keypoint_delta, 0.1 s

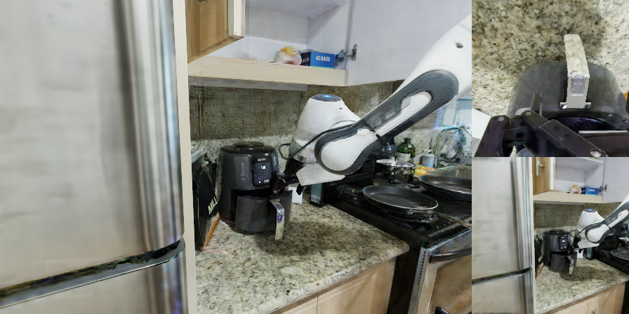R 172 283 688, -13 91 39, -94 0 -34, 87. Camera 487, 0 22 98, 100 0 0

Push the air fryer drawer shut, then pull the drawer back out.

R493534511500500499500499499
